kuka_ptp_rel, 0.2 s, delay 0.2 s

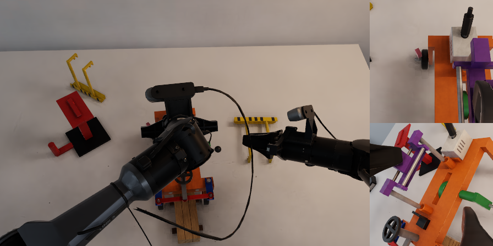R joints -3 93 -51 88 61 -77, 369 -128 184, 42 82 -38, 49 -56 -67, 22. L joints -52 106 -99 38 65 -63, 393 30 219, 65 6 -76, 8 -100 -2, 10. Camera 15 26 813, 54 -2 -84, -3 -100 0

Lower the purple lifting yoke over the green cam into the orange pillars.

R: GRIP(22.3)
L: PTP_REL {A1 -0.11, A2 0.23, A3 -0.74, A4 -0.27, A5 0.61, A6 0.36}
L: GRIP(0.0)
